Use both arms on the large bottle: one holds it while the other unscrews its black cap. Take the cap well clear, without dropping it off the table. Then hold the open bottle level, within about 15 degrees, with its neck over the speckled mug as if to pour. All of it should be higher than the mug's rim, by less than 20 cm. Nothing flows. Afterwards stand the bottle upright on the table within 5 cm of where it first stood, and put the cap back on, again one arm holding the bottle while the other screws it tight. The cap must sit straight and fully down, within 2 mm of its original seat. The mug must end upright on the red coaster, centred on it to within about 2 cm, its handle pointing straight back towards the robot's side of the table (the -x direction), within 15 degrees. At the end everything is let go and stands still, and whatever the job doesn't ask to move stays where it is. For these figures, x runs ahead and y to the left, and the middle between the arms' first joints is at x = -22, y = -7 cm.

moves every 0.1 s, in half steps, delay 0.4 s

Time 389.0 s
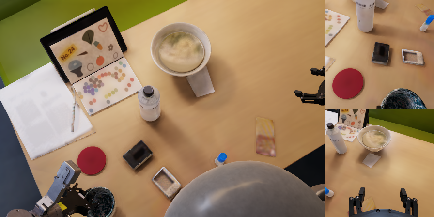C569 R591710348438558552563497578070e642685236 L450755286544579543580487441008e422697180

L465492581505452498493
L467492582503454497493
L476506563503466497493e523536550
L481522542503478499493
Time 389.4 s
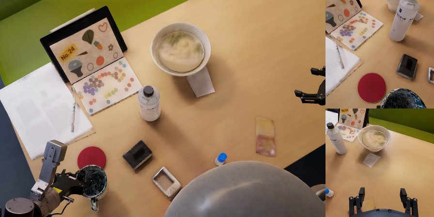C569 R591710348438558552563497578070e642685236 L441754301525579555595489472008e426708187

L495534520501488498493
L502534507
L501528498e484484492
L501520498e477480492
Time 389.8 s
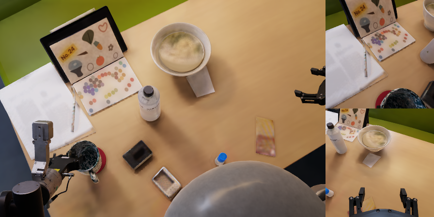C569 R591710348438558552563497578070e642685236 L435756313510578561599489498008e433718196

L492510497
hold
hold
hold
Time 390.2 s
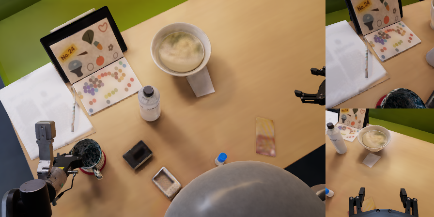C569 R591710348438558552563497578070e642685236 L435762314510578562599488499008e434719196

R480502502501498503472 L497500501500500500540
R462506506504494508472 L497500501500500500540
R423510509506488513482 L500500500500500500540
R394514513509484518500 L501502498500500500534e482482498
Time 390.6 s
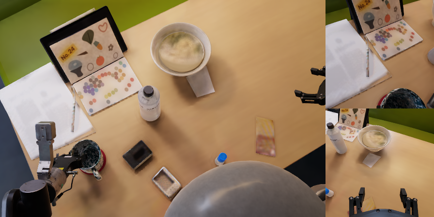C569 R591710348438558552563497578070e642686237 L435762314510578562599488499008e433718196

R375514513511480523500 L500482494500500500521e475476493
R371516512511480523500 L494460487497500501510
R369516511510480520500 L523440502511502500500
R370514509509480518500 L546432514523504502500
